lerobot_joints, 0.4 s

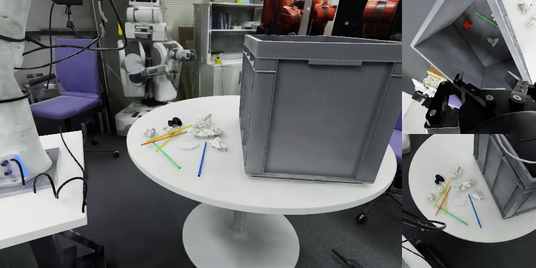R joints -5 25 -9 -62 5 117 -37, 782 -153 549, 49 -9 -86, -33 90 -28, 86. Camera 223 -810 458, 39 83 -41, 91 -42 0
{"j1.pos": -4.8, "j2.pos": 24.7, "j3.pos": -9.2, "j4.pos": -61.6, "j5.pos": 4.5, "j6.pos": 116.6, "j7.pos": -36.7, "grip.pos": 100}

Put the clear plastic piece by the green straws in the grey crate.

{"j1.pos": -4.6, "j2.pos": 24.2, "j3.pos": -9.3, "j4.pos": -61.4, "j5.pos": 4.1, "j6.pos": 115.9, "j7.pos": -36.3, "grip.pos": 100}
